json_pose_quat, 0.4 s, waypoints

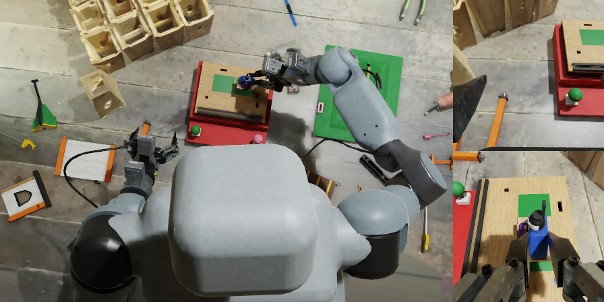R 460 -72 164, 14 69 -71, 98 -17 3, 19. L 300 199 236, 80 -14 -59, -16 -99 3, 101. Camera 13 18 1544, 17 -1 -99, -3 -100 0
{"right": {"position": [0.460, -0.072, 0.164], "rotation": [0.236, -0.703, -0.599, -0.302], "gripper": 0.019}, "left": {"position": [0.300, 0.199, 0.236], "rotation": [0.049, 0.889, -0.062, 0.452], "gripper": 0.101}}

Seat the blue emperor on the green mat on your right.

{"right": {"position": [0.463, -0.070, 0.126], "rotation": [0.236, -0.706, -0.597, -0.299], "gripper": 0.000}}
